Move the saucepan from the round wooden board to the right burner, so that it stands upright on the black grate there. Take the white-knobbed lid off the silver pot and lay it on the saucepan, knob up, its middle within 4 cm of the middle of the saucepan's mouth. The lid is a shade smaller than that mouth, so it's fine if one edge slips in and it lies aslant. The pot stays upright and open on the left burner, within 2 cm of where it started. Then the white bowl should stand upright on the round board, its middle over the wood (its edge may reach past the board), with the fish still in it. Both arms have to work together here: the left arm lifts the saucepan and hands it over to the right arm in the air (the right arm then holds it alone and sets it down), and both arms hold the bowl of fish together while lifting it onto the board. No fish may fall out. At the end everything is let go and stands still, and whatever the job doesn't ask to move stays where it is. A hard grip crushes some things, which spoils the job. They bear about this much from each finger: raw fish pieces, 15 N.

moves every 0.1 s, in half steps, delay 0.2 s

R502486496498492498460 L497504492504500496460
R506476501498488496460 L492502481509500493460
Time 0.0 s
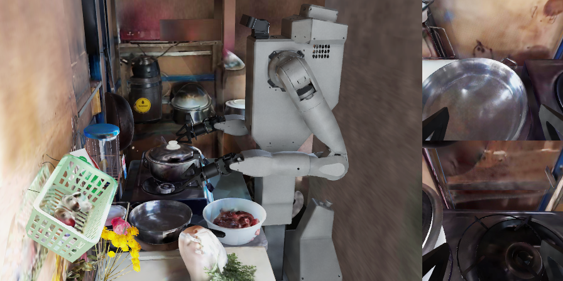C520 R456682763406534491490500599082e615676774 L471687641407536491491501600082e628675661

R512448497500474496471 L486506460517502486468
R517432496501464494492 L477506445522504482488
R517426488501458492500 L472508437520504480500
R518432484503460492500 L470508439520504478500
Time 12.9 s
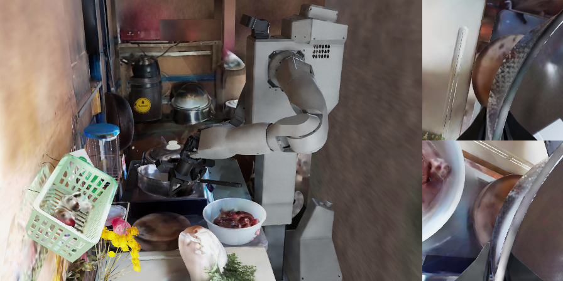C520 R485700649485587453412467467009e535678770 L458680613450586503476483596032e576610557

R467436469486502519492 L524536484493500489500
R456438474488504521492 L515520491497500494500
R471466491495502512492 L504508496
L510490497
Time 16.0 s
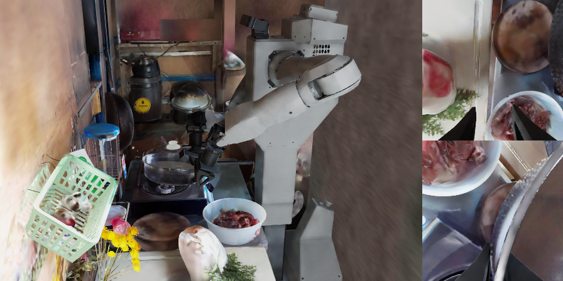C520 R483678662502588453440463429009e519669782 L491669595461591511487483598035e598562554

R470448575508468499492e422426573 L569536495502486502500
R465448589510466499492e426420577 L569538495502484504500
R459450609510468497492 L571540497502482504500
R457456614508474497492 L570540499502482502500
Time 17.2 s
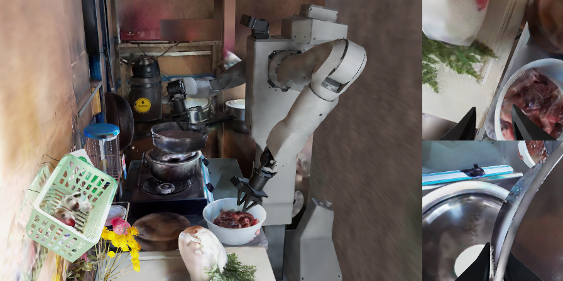C520 R471658718525594475495476403009e503631826 L532693593451587499456476587035e602554557

R483490647503510490492e566422607 L546556543502494500500
R483492649501514492492e576420606 L544558547502496498500
R485492651499516492492e584420601 L535558552
R488492658499516492492e593422596 L533558552
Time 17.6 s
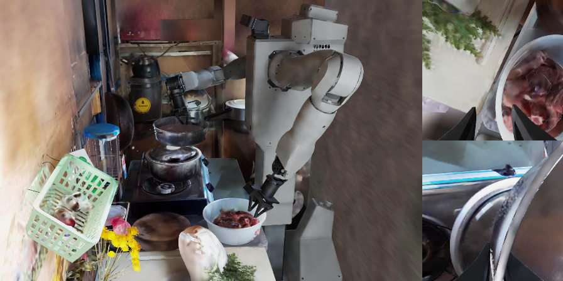C520 R470658739526594478496478403009e512619843 L541703601450587499453474584035e601564555

R490494660499520492492e598422588 L526544543
R488496662499522492492e599424580 L519532534
R488502662499526490492e598428570 L509514515
R486504659499528490492e595434560 L506506503
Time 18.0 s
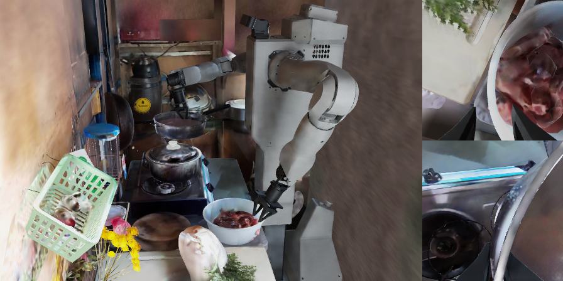C520 R469658761525594477494478403009e525608856 L545712610450587500453473584035e599575553

R483510653499534490492e588440549 L504502498
R480512643499536492492 L504500498
R477514628499538494492 L504500498
R476514616497538494492
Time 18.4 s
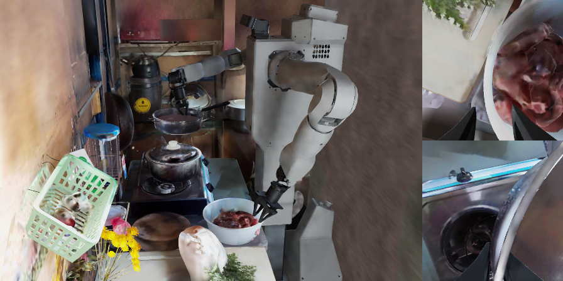C520 R467661786523594475481479404009e539599865 L545712610450587500453473584035e599577553

R473524608495538493492 L504500498
R469536607497538494492
R463558591498534496492
R459576570498530496492
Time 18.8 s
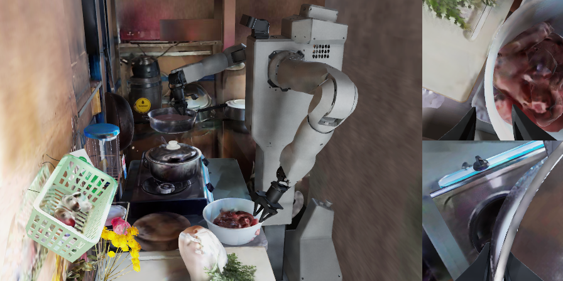C520 R462670804518594470463478410009e545596867 L546712610450587500453473584035e599577553

R460588536496522496492
R459592506494516495492
R463580490492512495492
R465568490492512497492
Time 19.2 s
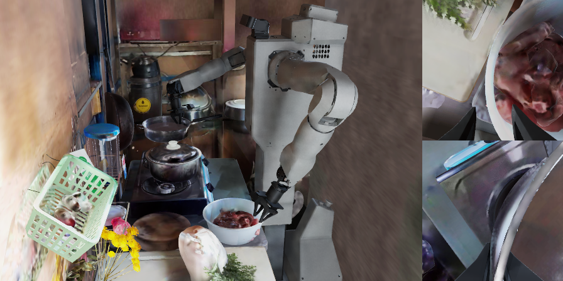C520 R456687809517594471457480412009e542601865 L546712610450587500453474584035e599577553

R468548503494514497492e484546480
R472536515496514498492e491536485
R480524524498514496492
R487514525498512496492
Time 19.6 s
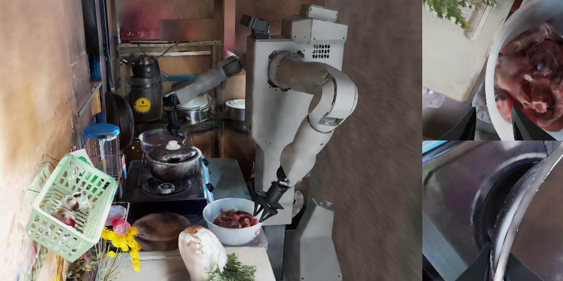C520 R451700803516593468457478413009e536611861 L546712610451587500453474584035e599576553

R489498525496512498492
R487488527496512498492
R487484529496512498492
R487484529496512498492
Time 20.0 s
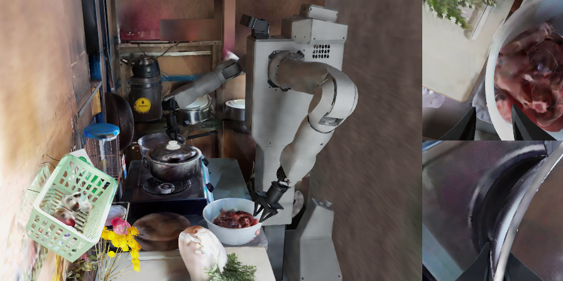C520 R452704802517593469457479412009e535615859 L546712610450587500453474584035e599576553

R487482529496512498492
R487482529496514498492
R487484527500510500492
R492490519500506500492
